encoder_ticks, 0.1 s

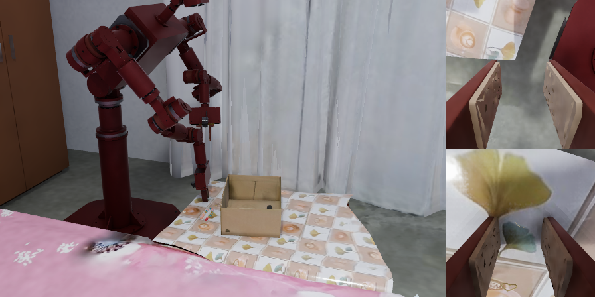R joints -11 105 -12 -52 -147 -64 75, 265 -44 13, 10 3 -100, -24 97 0, 27. L joints 19 75 -9 -124 -22 97 -18, 193 151 211, 12 -23 -97, -94 -33 -4, 27. Camera 959 -1740 905, -32 88 -34, 94 34 0
1919,3247,1906,1451,379,1321,2896,27,2264,2904,1946,641,1800,3155,1840,27

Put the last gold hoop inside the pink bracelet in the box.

1919,3244,1906,1447,378,1325,2898,13,2264,2904,1946,641,1800,3155,1840,26
